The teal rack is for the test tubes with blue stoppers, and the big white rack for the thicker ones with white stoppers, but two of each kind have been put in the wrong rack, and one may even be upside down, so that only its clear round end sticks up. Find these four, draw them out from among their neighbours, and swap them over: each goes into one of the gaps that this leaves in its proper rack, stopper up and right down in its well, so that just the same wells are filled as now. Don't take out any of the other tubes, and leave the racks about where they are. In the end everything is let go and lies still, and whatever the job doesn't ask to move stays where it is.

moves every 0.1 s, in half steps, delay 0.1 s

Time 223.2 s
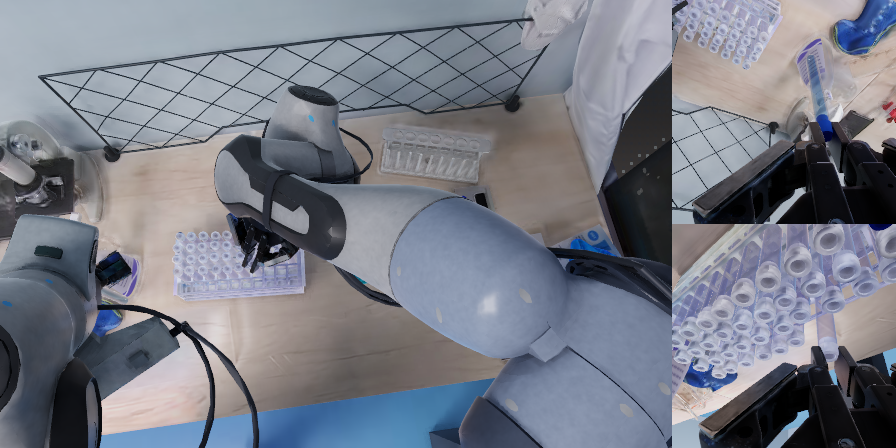C570 R464717305466582455583504444015e550602253 L424659286475590534419500441012e457609144

R498518501
R498516501
R498516501
R498512501
R498508501
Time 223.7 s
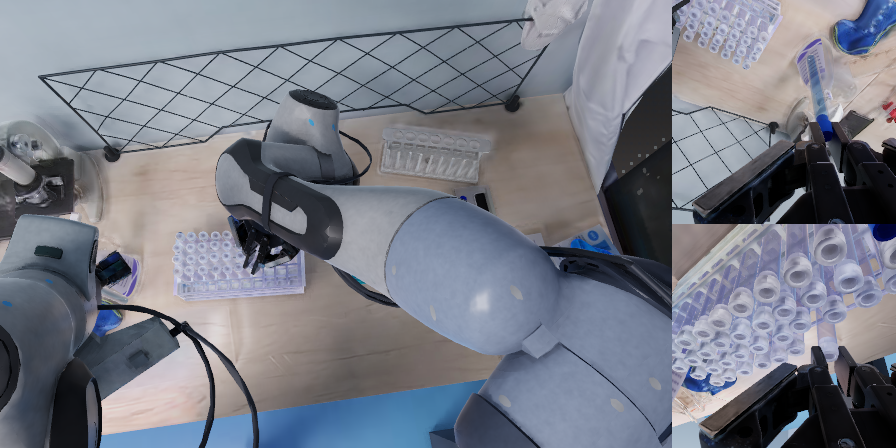C570 R464719305466582455583504444015e550603254 L424659286475590534419500441012e457609144

R498506501
R497504503
R498502501
hold
hold
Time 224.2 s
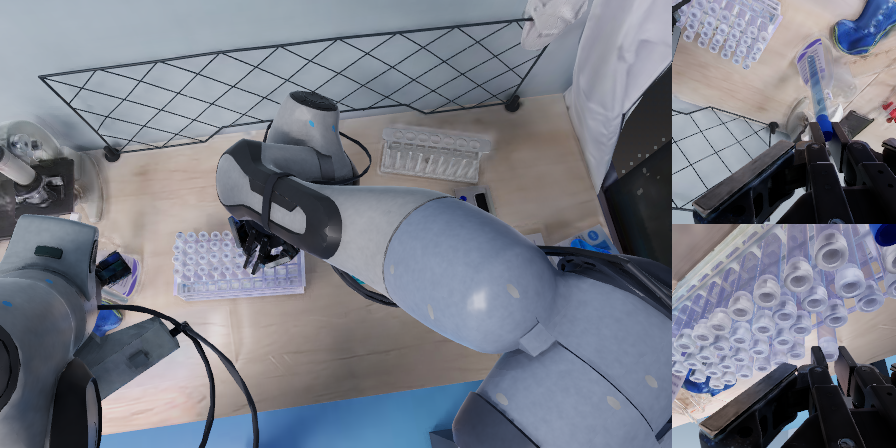C570 R464720305465582455583504444015e549604254 L424659286475590534419500441012e457609144

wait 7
R498502501500500500514
R498502501500500500507
R498500501500500500507
hold
hold
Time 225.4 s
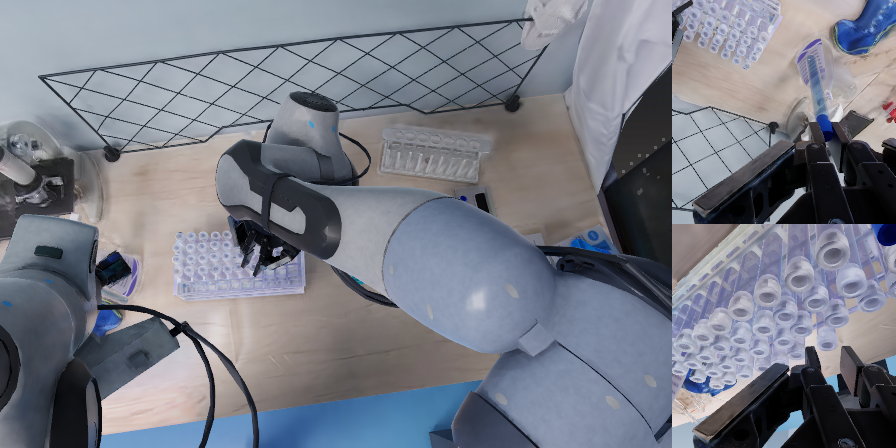C570 R463720305465582455583504444023e549604254 L424659286475590534419500441012e457609144

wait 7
R500496500
R500490500
R502480501
R502472499
R507452498
R512432493
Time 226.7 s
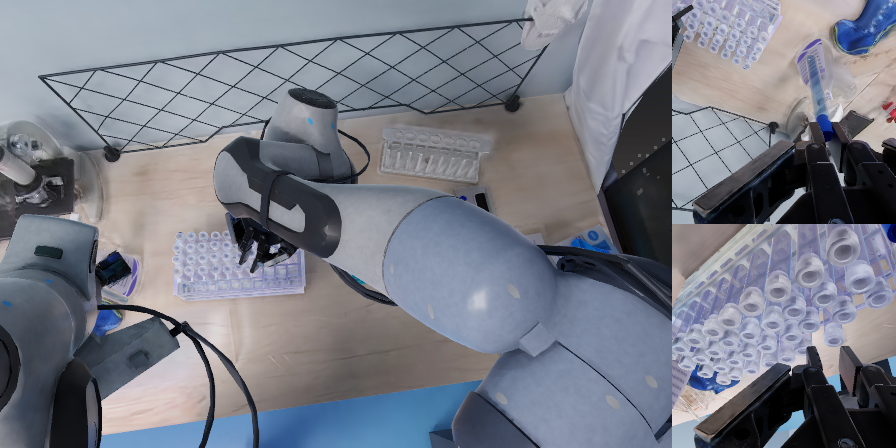C570 R462719307464582456583505444022e550603254 L424659286475590534419500441012e457609144

R539408492499502496500
R566392492500504492500
R611400496503510488500
R647418493504514485500
R673438487504516485500
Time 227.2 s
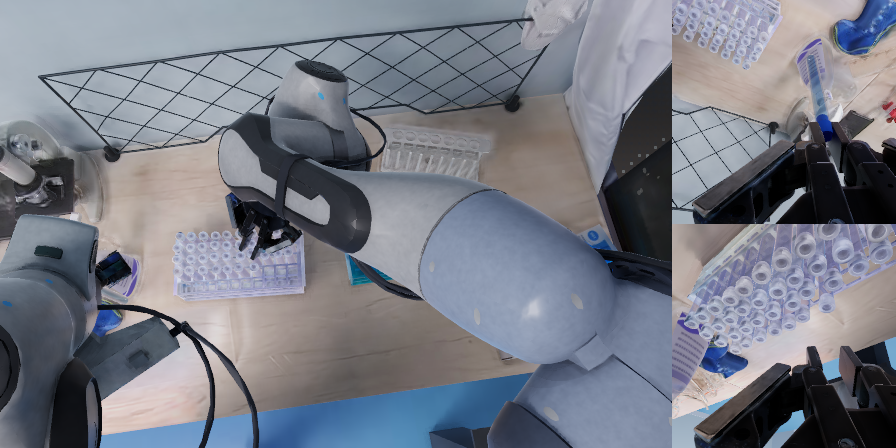C570 R467705310463583458581506442022e557598251 L424659286475590534419500441012e457609144

R683450482504516485500
R683456480504518485500
R679460481506518485500
R672460481508518486500 L509502504
R670462482508518486500 L518504509
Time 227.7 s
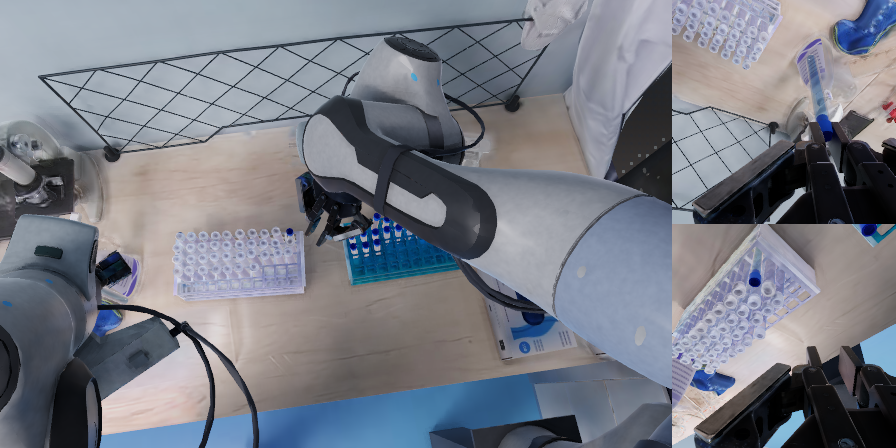C570 R496696313466587465575503434022e575589242 L424659286475590534419500441012e457609144

R668462484508518486500 L542510521
R665462485508520486500 L564516533
R664462483507520487500 L594524551501496498490
R662462482507518487500 L619528568501494498490
R663462478507518487500 L635532579501494496490
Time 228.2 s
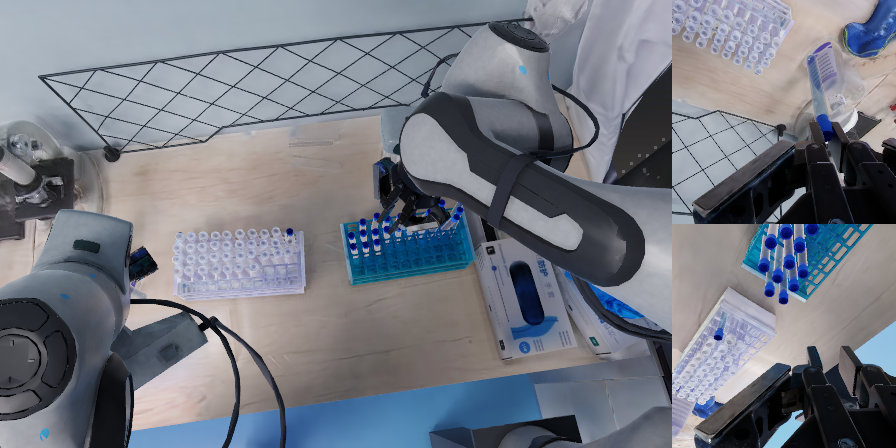C570 R525689316470592474568501426022e591585232 L432661288474590534419499441012e456607146

R661462478505518487500 L643534585499494496490
R661462478505518487500 L645536587500494494490
R659462477505518487500 L647536588498492493490
R653464478505518489500 L644538589498492491490
R646468478505516489500 L642538589498492491490
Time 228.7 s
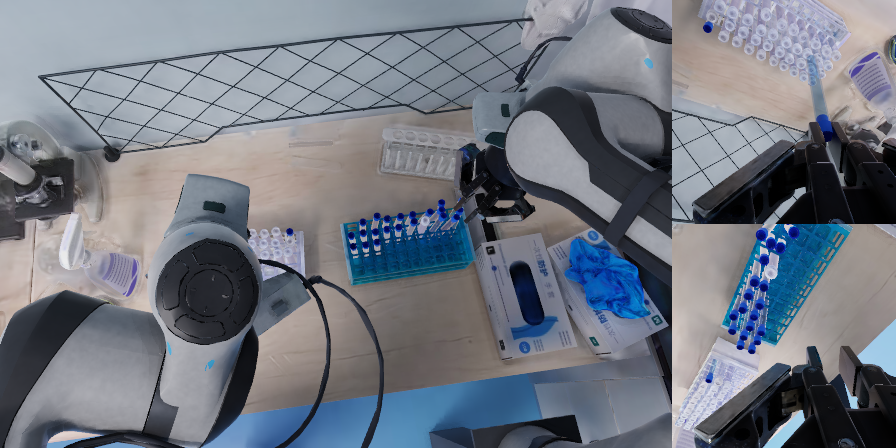C570 R554682319474595482559501420022e603585220 L458667300472589535420498440012e458597160

R628474478505514489500 L640538590498492493490
R609478479504512491500 L637538592500492494490
R578486477502510492500 L635536591499492496490
R558492476500506494500 L635534593499492496490
R536498474498504493500 L635534593499492496490
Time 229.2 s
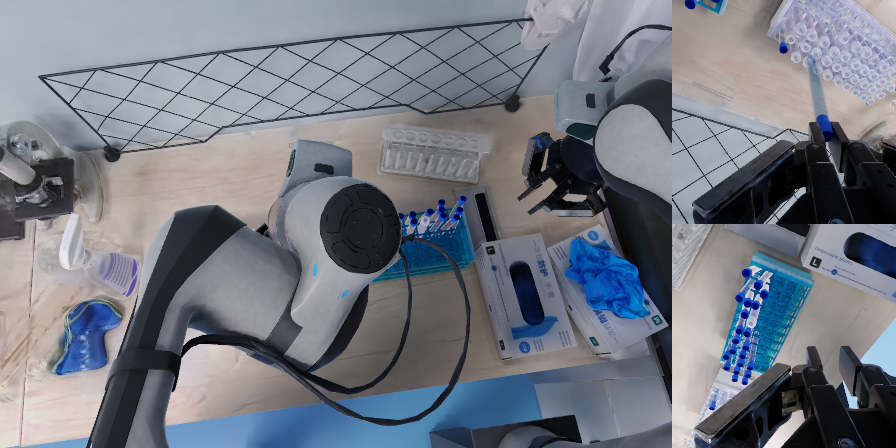C570 R575676320476596488552503415022e608586212 L484673313471590534422498438012e463590181

R522502473497502495500 L633534591498492493490
R515504475 L618542578496494491490
R513504474 L601546566495494488490
R513504474 L570536547494494484490
R513504474 L553544535492496481490
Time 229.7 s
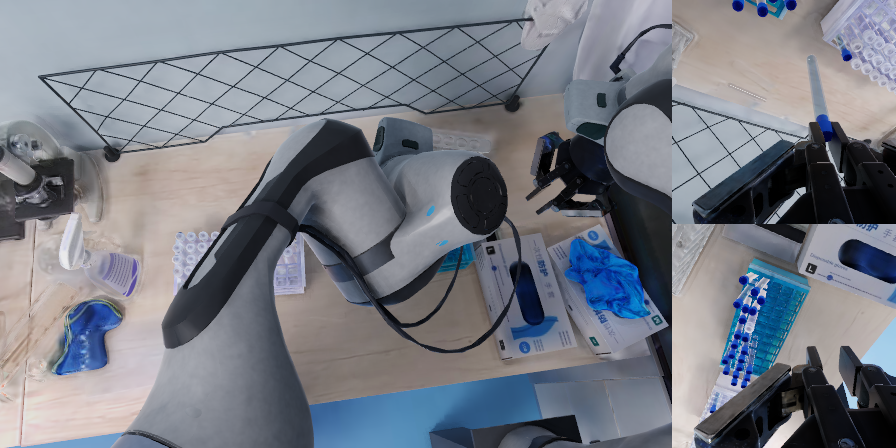C570 R577676320476596489552503414022e609587211 L504680325466587536423496436012e458587210

R513504474 L537558524492496483490
R508502477 L524556512494498490490
R503500482 L520546501497498495490
R499498489 L517522498
R497498495 L511504499
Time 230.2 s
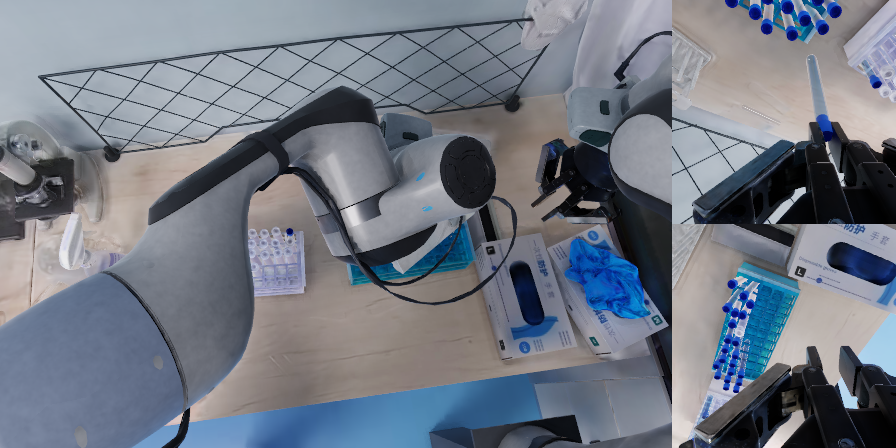C570 R579677317478597487551500414022e610587209 L508689329472591531424499435012e444590231

L508494500
R497500503 L506492502
R497502503 L503492503
R497502505 L503492503
R499502504 L503492503
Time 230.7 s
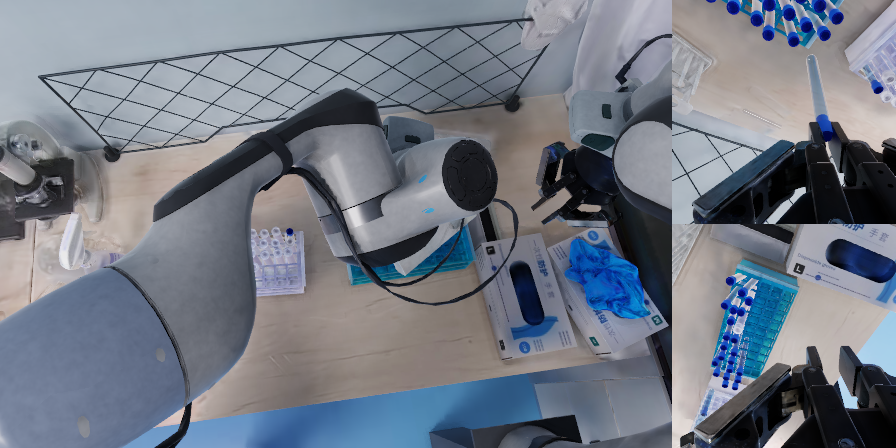C570 R578676316478597488551501414022e611588208 L509691329472591531424499435012e444591232

R501502504 L503494503
R501502504 L504496501
R501502504
R501500504
R501500504
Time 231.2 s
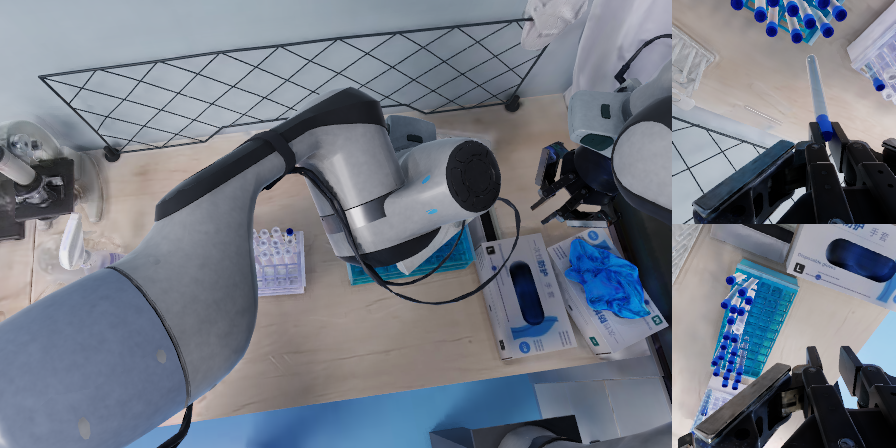C570 R578676316478597488551501414022e611588208 L510690329472590532425500434012e444591232

R501500504
R501500504 L502504501
R501500504 L502510501
R501500504 L505522503
R501500504 L507532504
R501500504 L508542502
R501500504 L506548500
R501500504 L504550499
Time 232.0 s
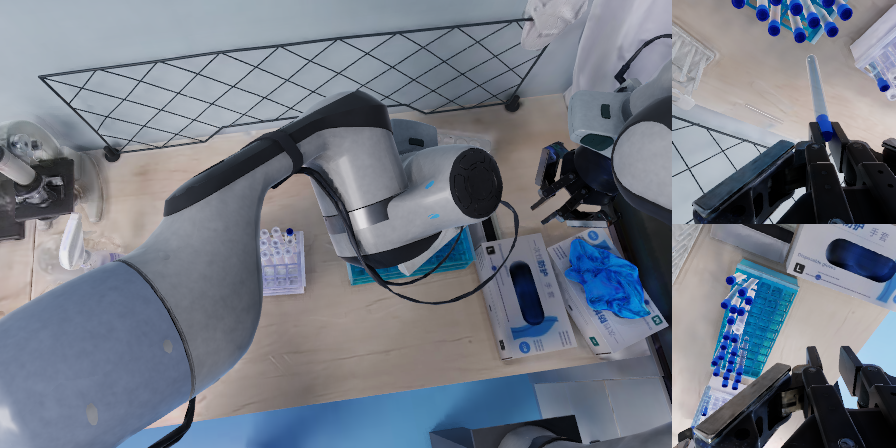C570 R578676316478597488551501414022e611588208 L510692330471590534425500434012e444591234

R501500504 L504550499
R501500504 L504550499
R501500504 L505548497
R501500504 L505538495
R501502504 L505536495
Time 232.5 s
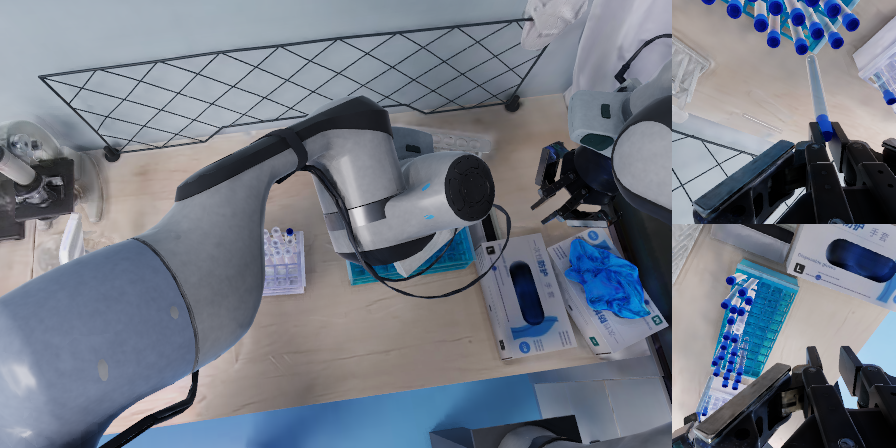C570 R578676316478597488551501414022e611588208 L510699331470590532425499434012e444594239

L505532495
L505528495
L505530495
L505530495
L505532495
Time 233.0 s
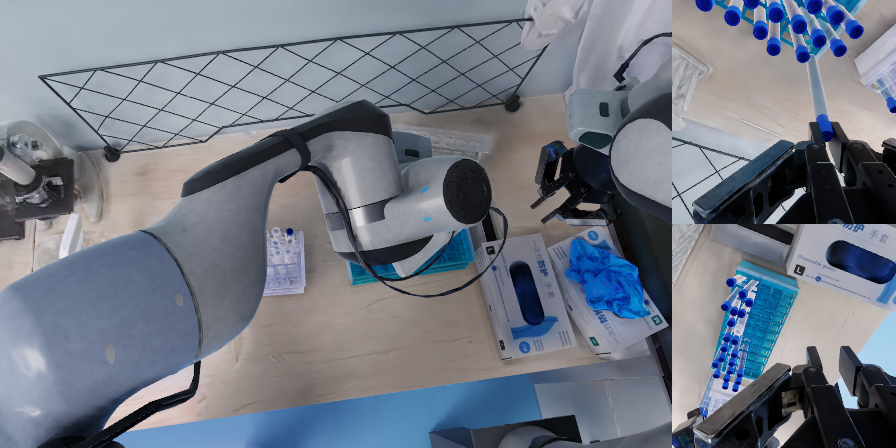C570 R578676317478597488551500414022e611587209 L510702331470590532425499434012e443595241

L505532495
L506528493
L506522493
L506518493
L503516495
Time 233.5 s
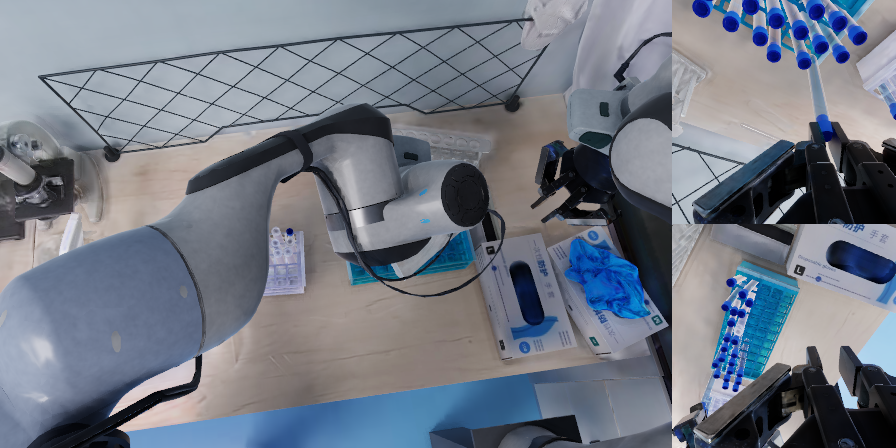C570 R579676317478597488551500414022e611587209 L510704331470590532425499434012e444596242

L503514495
L502514494
L501510496
L501508496
L501508496
L501508496
L501508496
L501508496
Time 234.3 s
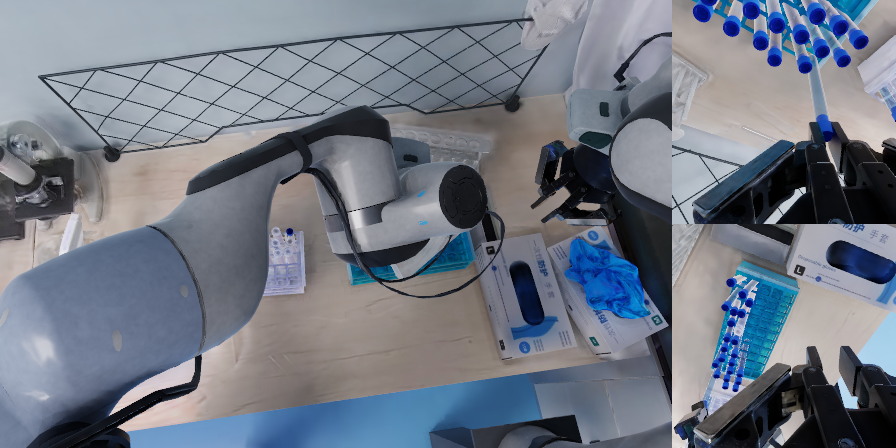C570 R579676317478597488551500414022e611587209 L510705330471590532425499434012e443596243

L501508498
L499504498
hold
hold
hold
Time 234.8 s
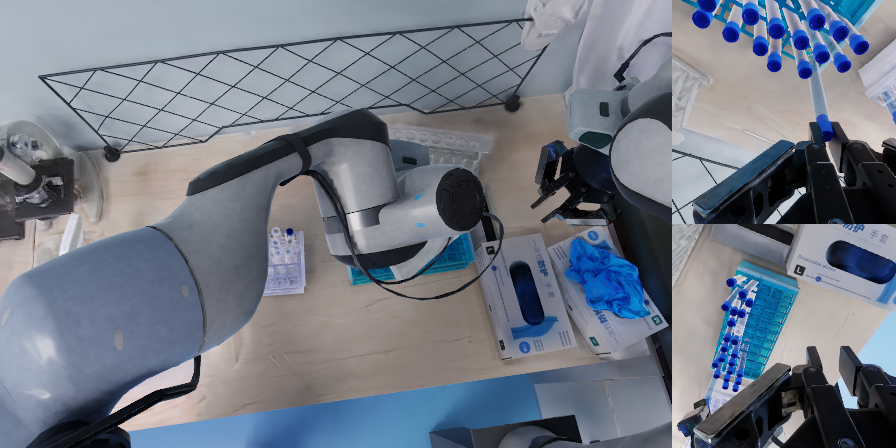C570 R579676317478597488551500414022e611587209 L510707330472591532425500434012e443596243

hold
L498502501
L498504501
L498508501
L499510502
L500514500
L502516501
L504520499
L504522499
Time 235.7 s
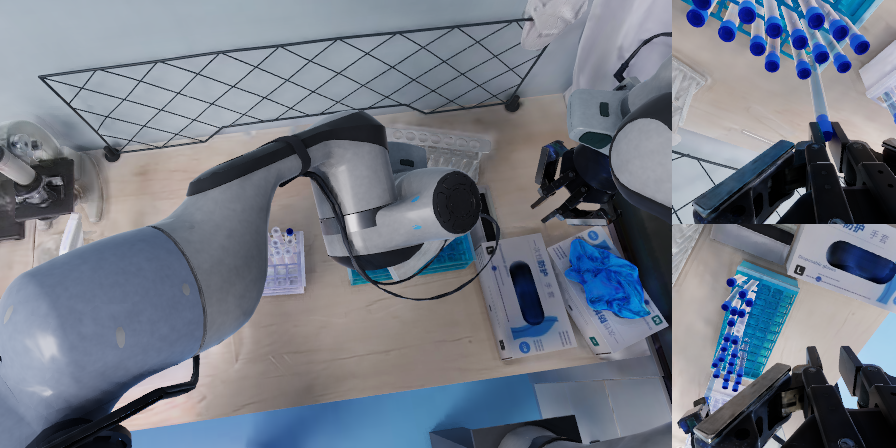C570 R579676317478597488551501414022e611587209 L510708330472590533425500434012e443596243

L506526500
L506528500
L506530502
L506532502
L504532501
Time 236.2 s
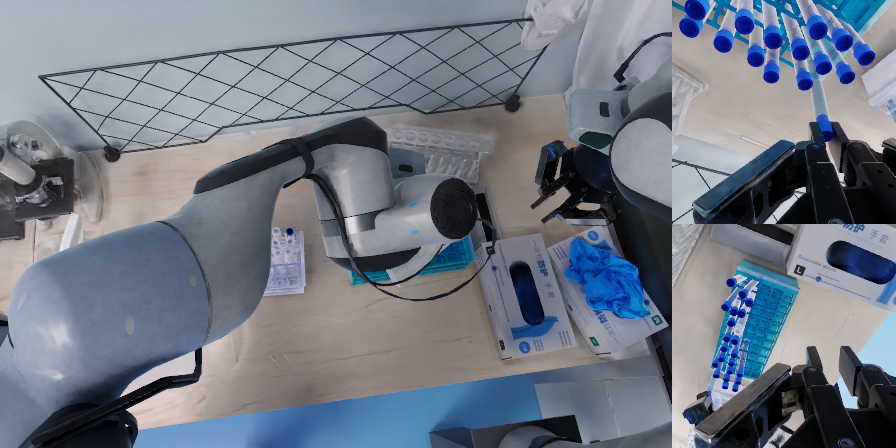C570 R579676317478597488551501414022e611587209 L510712330472590533425500434012e444597245

L504530499
L504522499
L504520499
L506518502
L504518501
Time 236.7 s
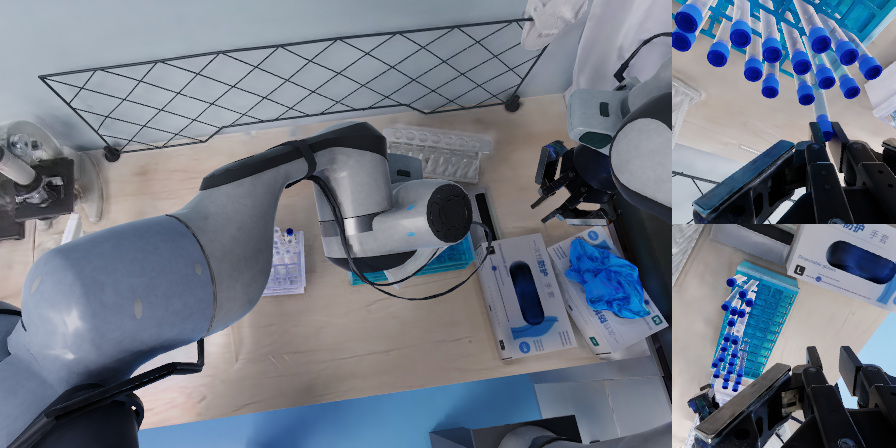C570 R579676317478597488551501414022e611587209 L510716330472590532425500434012e444599247

L504518501
L504518501
L504518501
L504516499
L506512500
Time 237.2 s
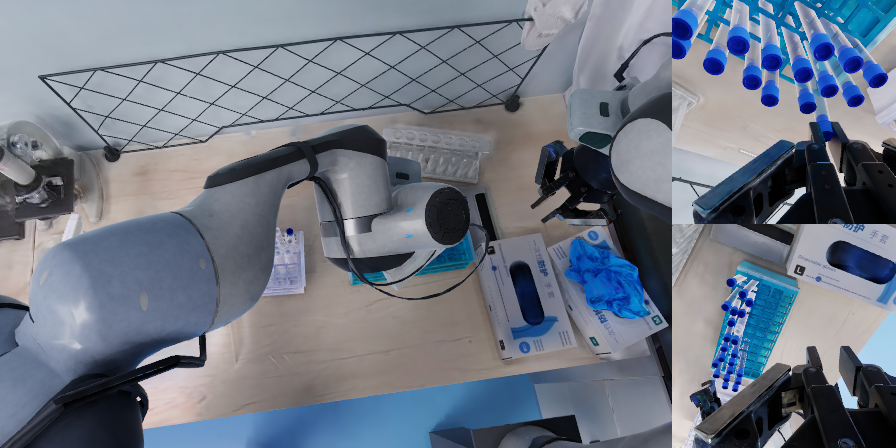C570 R579676317478597488551501414022e611587209 L510719330472590532425500434012e444600249

L506508500
L504506501
L504504501
L504504501
L504504501
L504504501
L504504501
L503502503
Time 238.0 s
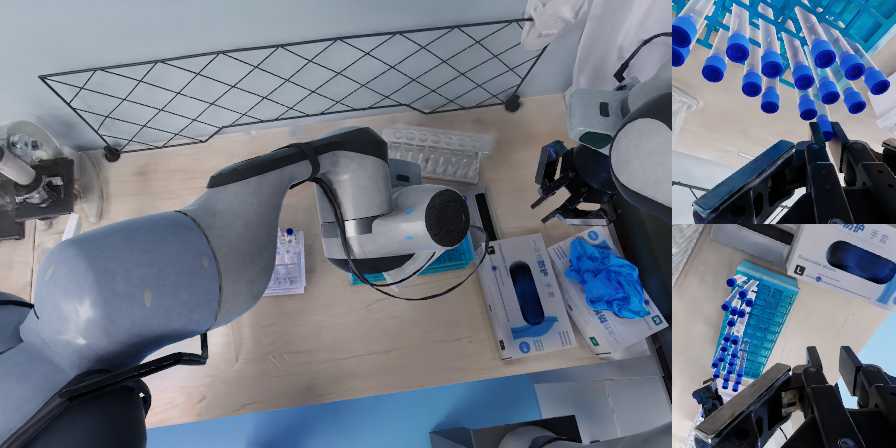C570 R579676317478597488551501414022e611587209 L510720330472590532425500434012e444601249

hold
hold
hold
L503498503
L503498503500500500514
L503498503500500500508
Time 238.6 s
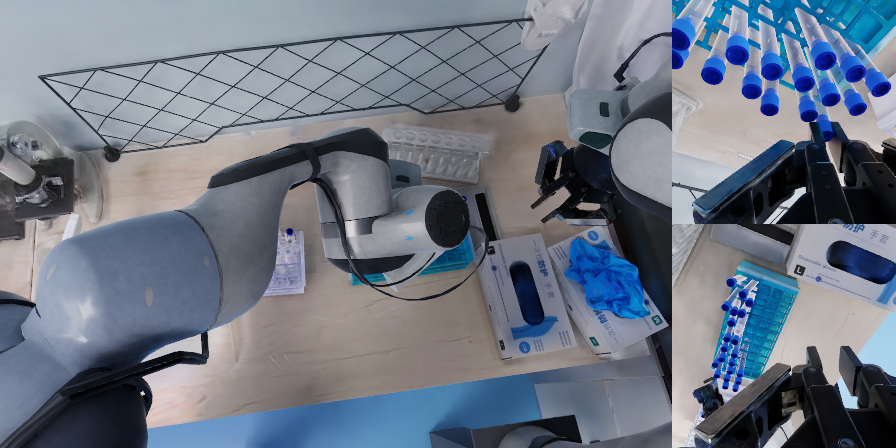C570 R579676317478597488551501414022e611587209 L510720330472590532424500434012e444601250

L501498502500500500508
hold
hold
hold
hold
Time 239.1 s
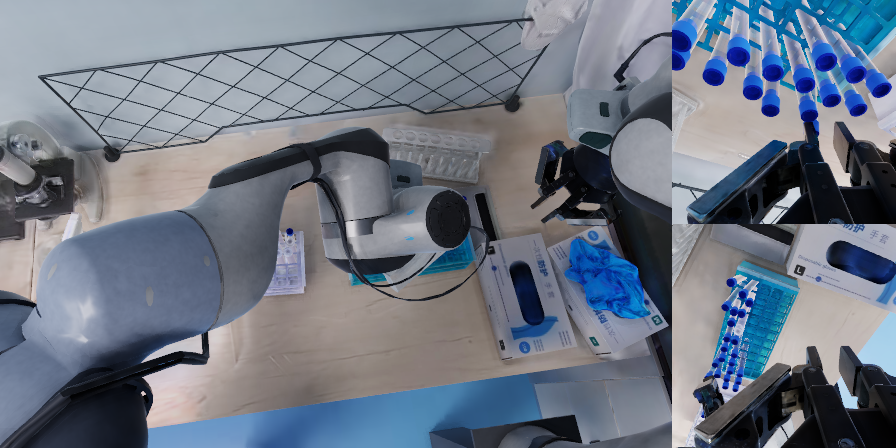C570 R578676317478597488551501414022e611587209 L510720330472590532424500435020e444601250

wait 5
L500494500
L500488500
L500480500
L499474498
L497456495
L494438490
R491504502499500502507 L469416484500498506507
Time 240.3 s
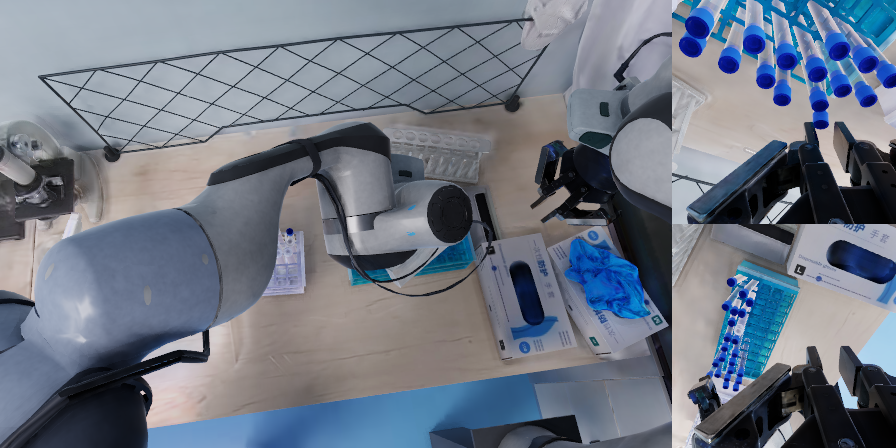C570 R578676317478597488551501414022e611587209 L511719332473590533425502434020e444601250

R484510504499500504507 L446398478502496509507
R466524512496500507507 L403406468507492514507
R450540516491498510500 L367426457509490519500
R425564526486498515500 L340454446513488522500
R410582536483498518500 L332474440515486522500
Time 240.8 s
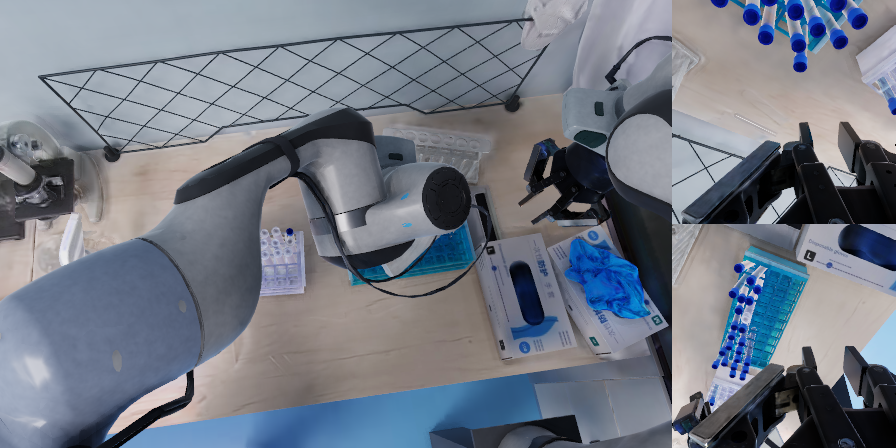C570 R573678317471595487551503414029e610587211 L503704332469589535428502431027e445593237

R397596545480498520500 L352504443513488520500
R394604551478498519500 L373524448511490520500
R397604554479498517500 L412540458507492512500
R400602559479496515500 L443550473504494507500
R424602553485496511500 L465546485503496503500
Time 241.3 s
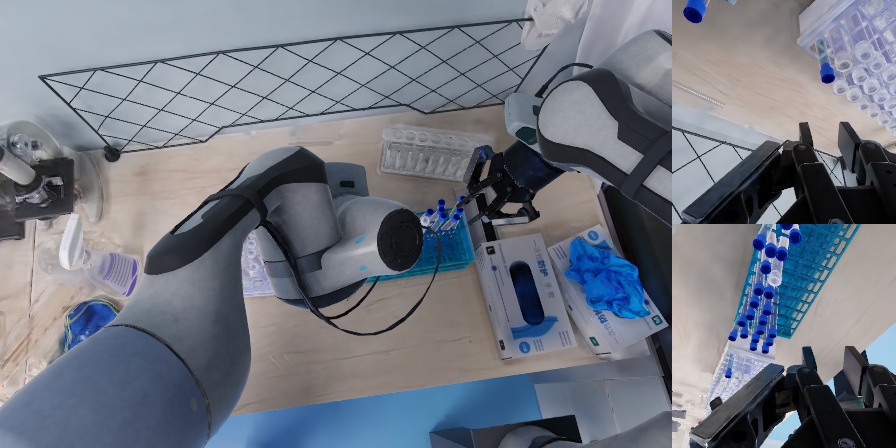C570 R552692322454586477550504414029e600585229 L483706325459583538432500427027e449587221

R443602545488496505500 L478542490
R469592531492496500500 L486532492
R486580523494496498500 L487524493
R494560517 L487516493
R496546514 L489508493
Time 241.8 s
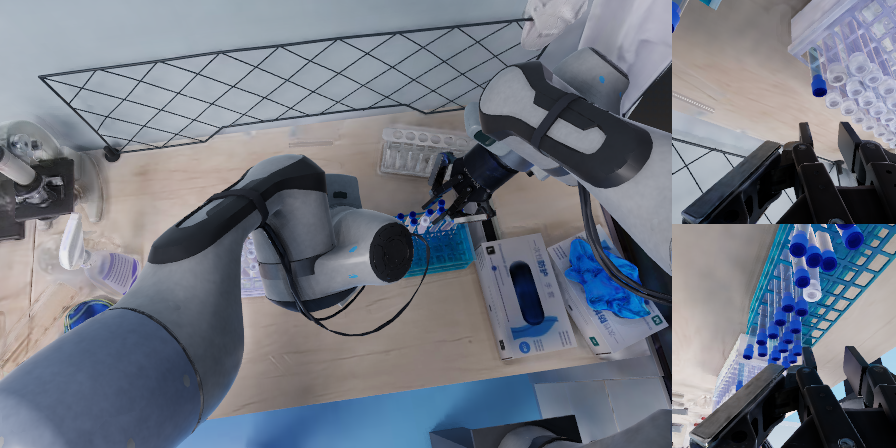C570 R543708327449581472551502414029e585588245 L481711324458582538433500426027e447588224

R497530510 L489506493
R497520510 L489504493
R498514508 L489504493
R498512508 L489504493
R498512508 L489504493
R498514508 L489504493
R498514508 L489504493
R498514506 L489504495
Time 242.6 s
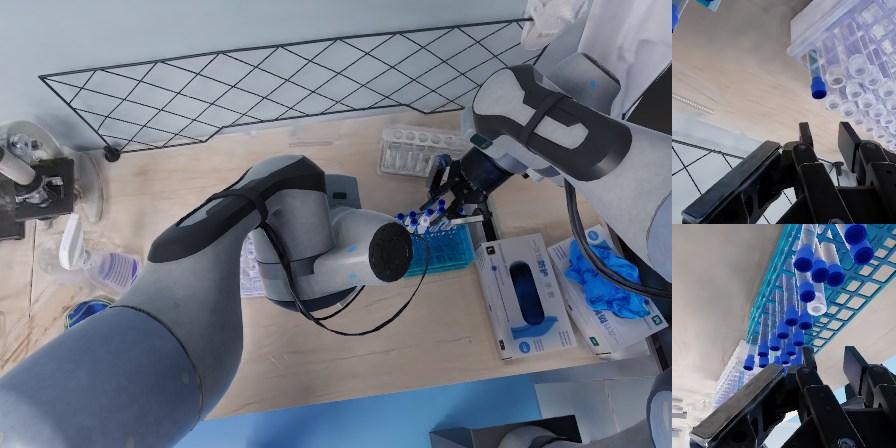C570 R543711327449581471551502414029e583589248 L481712324458582538433500426027e447588225

R498514506 L491502496
R498514506 L492500498
R498514506 L494498500
R498514506 L496496501
R498514506 L496496501
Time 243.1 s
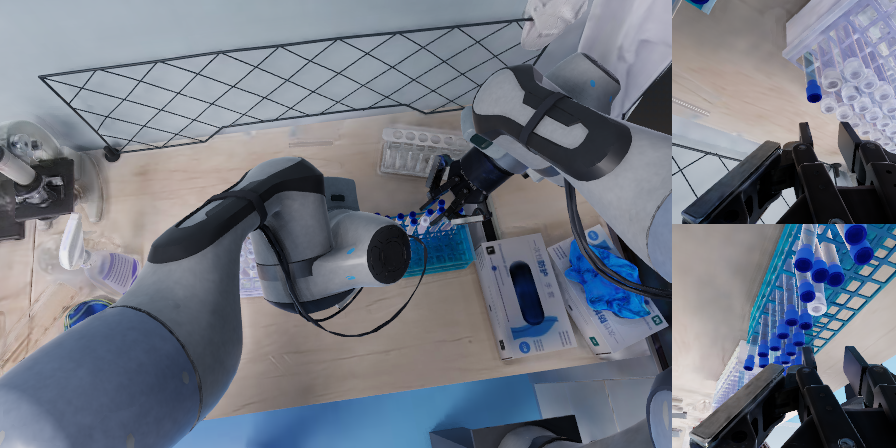C570 R543711327449581471551502414029e582589248 L480712323458583538433500425027e447588225

R497512505 L496496501
R497508503 L496496501
R499504502 L496496501
L496496501
R502496501 L496496499
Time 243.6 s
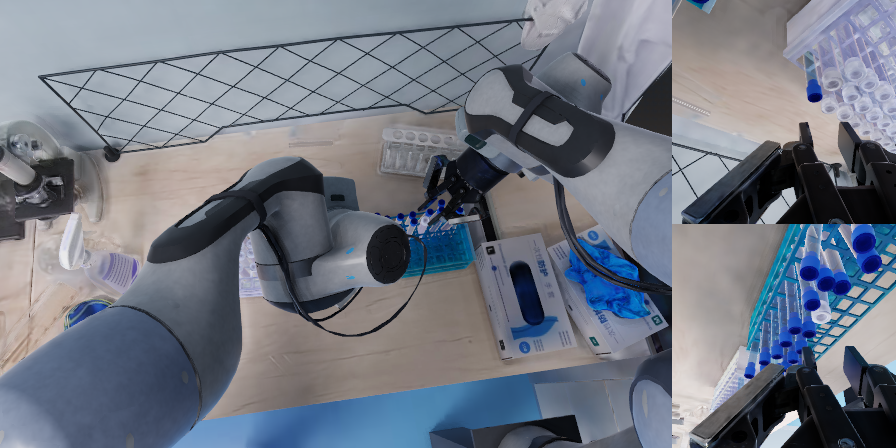C570 R543713328451582471552500415029e580590250 L480712323458583538433500426027e447588225

R500494500 L496496499
R501494498 L496496499
R501494498 L498496499
R501496498 L498496499
R501496498 L498496499
R501496498 L498496499
R502496499 L498496499
R502500499 L499502502
R504506501 L499508502
R503516503 L501518504
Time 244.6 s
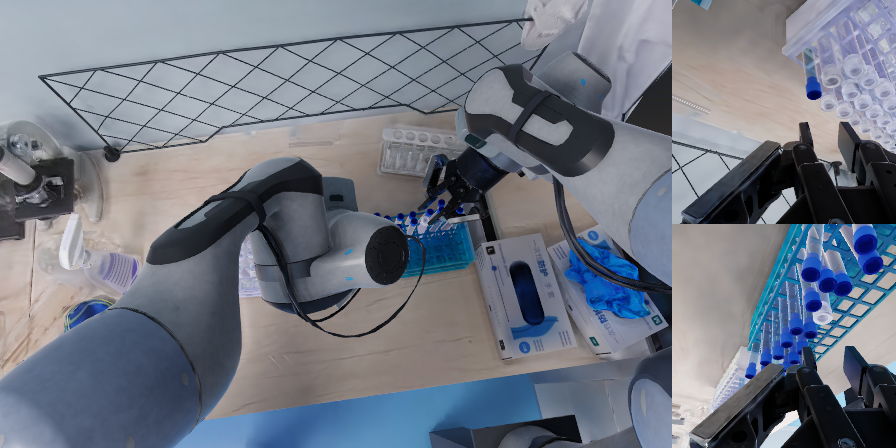C570 R543713328451582471552501415029e580590250 L479712324458582539433500426027e447588224

R503520503 L500524506
R503522503 L502530507
R503520503 L507534504
R503518505 L512540503494500498500
R501512504 L514538502494500498500
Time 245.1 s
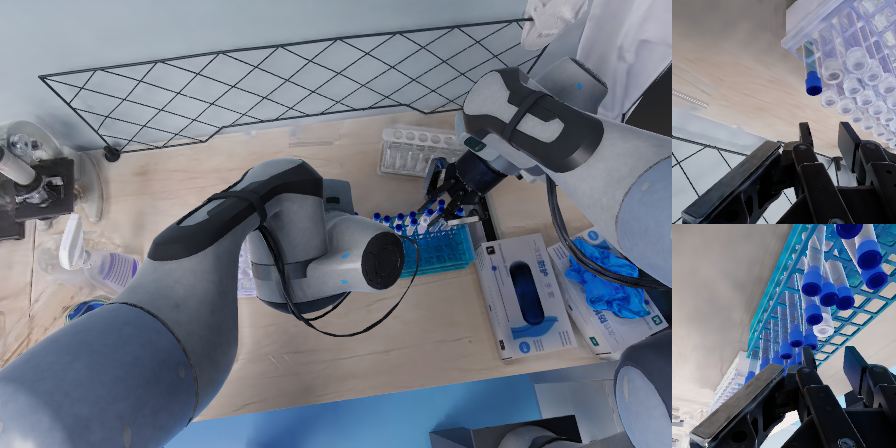C570 R543717329451582470552500415029e579591252 L477713325457580541433501426027e446588225

R501506502 L516536500492498498500
L515534500492498498500
L514526502494498498500
L513520505
L513516505
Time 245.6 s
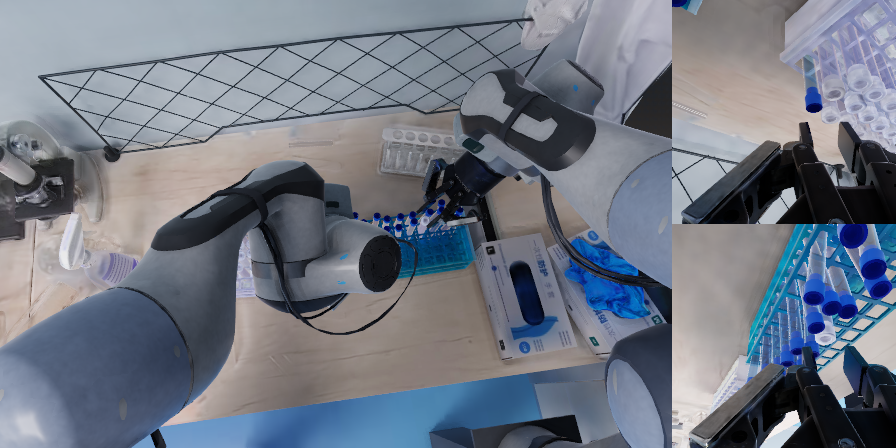C570 R543718329451582470552500415029e578592253 L478717324458581540432501426027e445589229

L513514505
L513514505
L513514505
L513514505
L511512505
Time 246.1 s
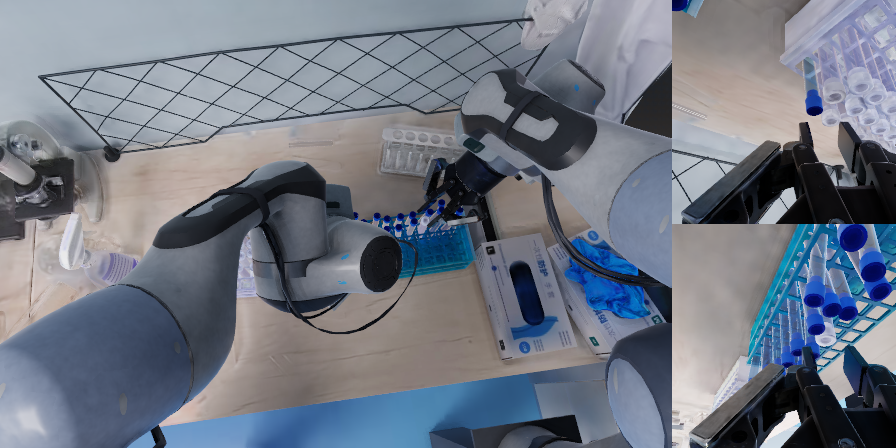C570 R543718329451582470552500415029e578592253 L478718324457581540432501426027e445590230

L511510505
L509510504
L507508504
L507506504
L507504504
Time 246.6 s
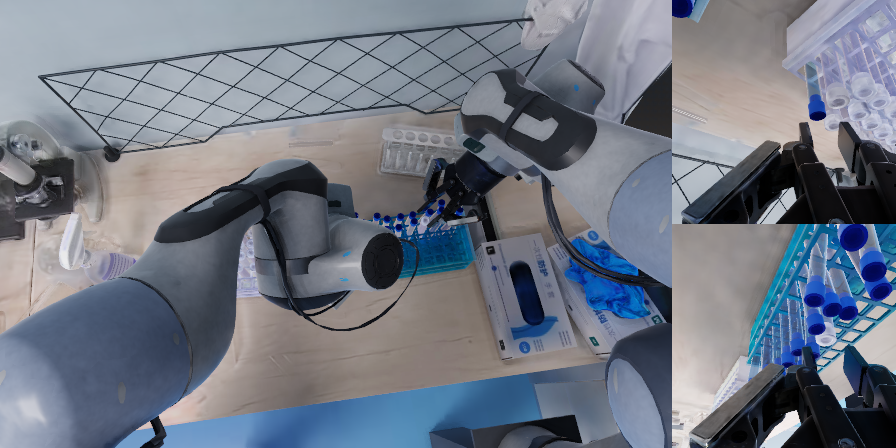C570 R543718329451582470552500415029e578592253 L478718324458582539433500426027e444590231

L507504504
L507504504
L505504503
L505504503
L505504503
L505504503
L505504503
L506506502
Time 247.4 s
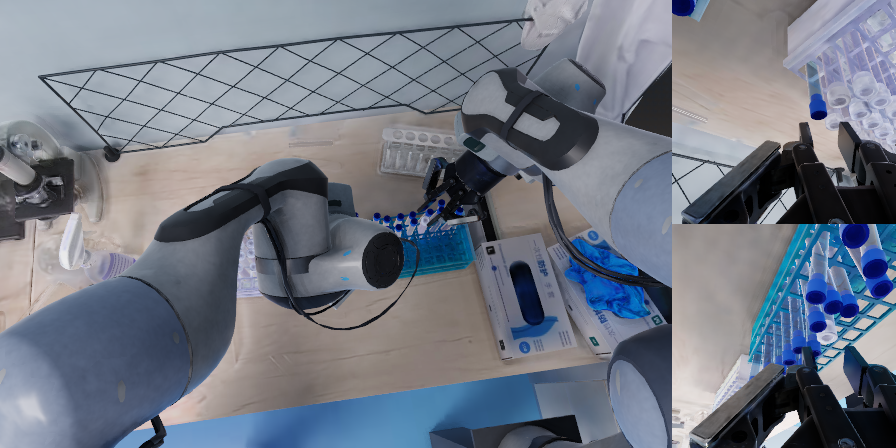C570 R543718329450582471552501415029e578592253 L478718325457582539433500426027e444590231

L506506502
L504504501
hold
hold
hold
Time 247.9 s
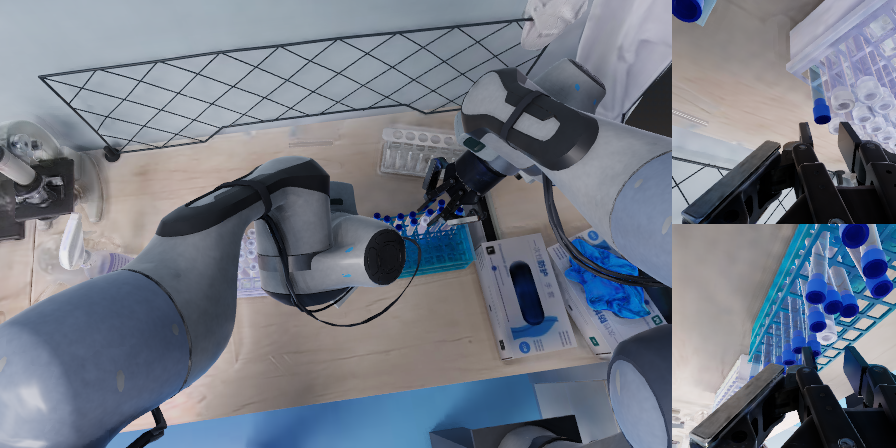C570 R543718329450582471552501415029e578592253 L479719325458582538433500426027e443591233

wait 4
R502502501 L500502500
R502506501501502498500 L500504500
R504510501 L500508500
R502514501 L500512500
R500516500 L501516498
R499518502 L501516498
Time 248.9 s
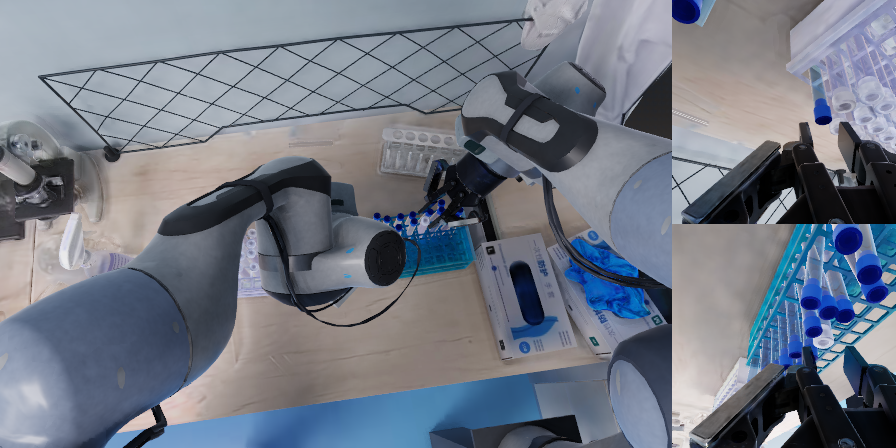C570 R544719329451582471551500414029e578592253 L479720325457582539433500426027e443591234

R499518504 L502516499
R499520504 L502514501
R498518506 L502510501
R500518506 L502506501
R500516506
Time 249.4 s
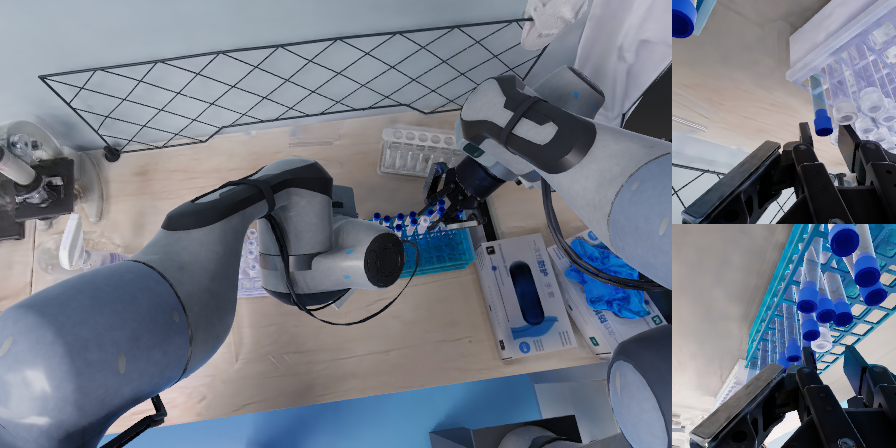C570 R544720328451582471551500414029e578592253 L479722325457582538433500426027e443592236

R500516508
R500514508
R500514508
R500514508
R500514508
R500514508
R500514508
R502514507
R500510506
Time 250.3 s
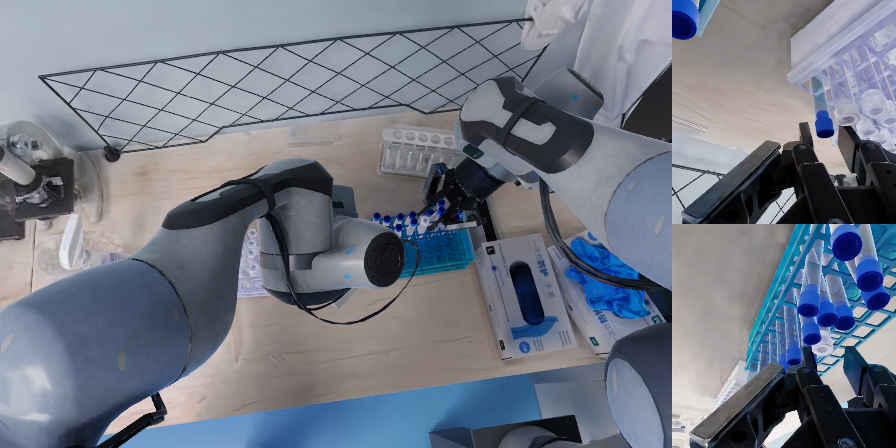C570 R544721328450582471551501414029e578592254 L479722325457582538433500426027e442592236

R500504508
R498498508
R497494510
R499494510
R500494508
R500494508
R498496508
R498494508
R498494508
R498494508
R498496508498500499471 L500500500500500500474
